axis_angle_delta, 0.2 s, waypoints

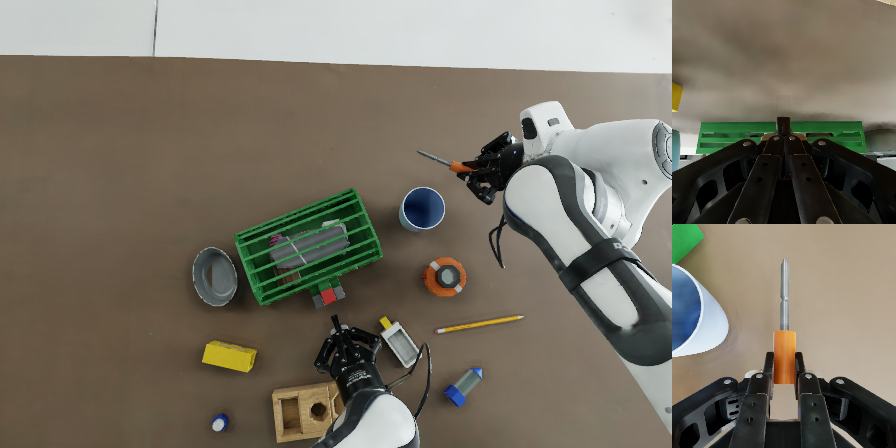R 677 -260 93, 17 39 -91, 91 -41 0, 19. L 392 -21 32, 70 30 -65, -38 92 0, 0. Camera 449 0 875, 16 -2 -99, 2 -100 2

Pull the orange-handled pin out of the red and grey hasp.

right position: 1.4 0.1 -3.8; rotation: 0.20 -0.21 -0.96 1.5; gripper: 0.0
left position: 0.0 -0.6 -0.4; rotation: -0.24 -0.17 0.96 0.7
